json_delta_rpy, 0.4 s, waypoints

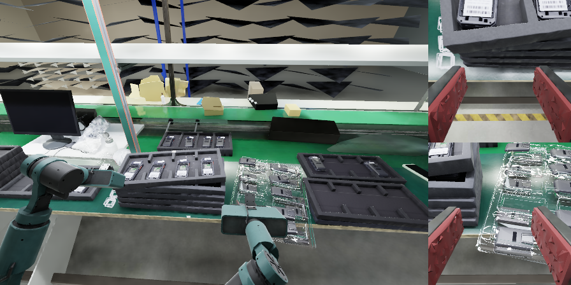R 644 -97 237, 83 -3 -56, -5 -100 -2, 43. L 732 362 235, 57 -3 -82, -5 -100 0, 43. Base. Camera 299 0 709, 83 0 -56, 0 -100 0

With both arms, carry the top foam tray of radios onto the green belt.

{"right": {"position": {"x": 0.0, "y": 0.1, "z": 0.1}, "rotation": {"roll": 0.1, "pitch": 0.0, "yaw": 0.0}, "grip": 0.48}, "left": {"position": {"x": 0.2, "y": -0.2, "z": 0.0}, "grip": 0.49}, "base": {"forward": 20.0, "left": -4.4, "turn_left": 0.8}}
